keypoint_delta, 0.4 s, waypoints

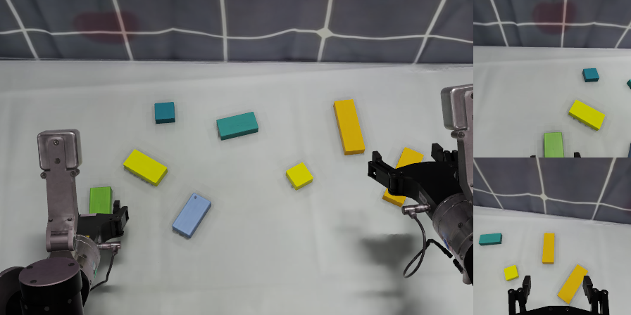R 214 693 345, -13 60 79, 99 2 15, 71. L -197 805 317, -5 72 69, 100 0 8, 52. Camera 852, 0 90 45, 100 0 0

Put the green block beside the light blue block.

L498524519490501499509501500
